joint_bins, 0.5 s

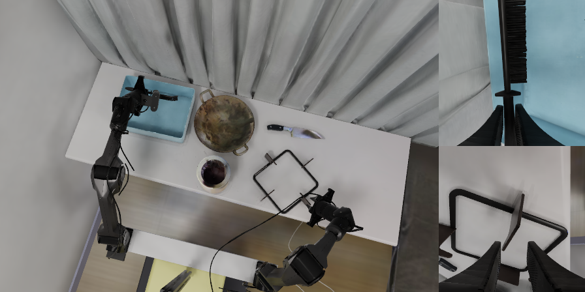R joints -37 103 -62 30 57 53, 306 -412 97, 27 33 -90, -93 33 -16, 25. L joints 6 129 -115 -7 47 98, 581 344 164, 60 0 -80, -80 0 -60, 11. Camera 77 -96 1484, 26 7 -96, 24 -97 0

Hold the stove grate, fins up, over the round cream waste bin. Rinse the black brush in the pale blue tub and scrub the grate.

106 140 131 155 143 139 62 128 128 128 128 128 128 0
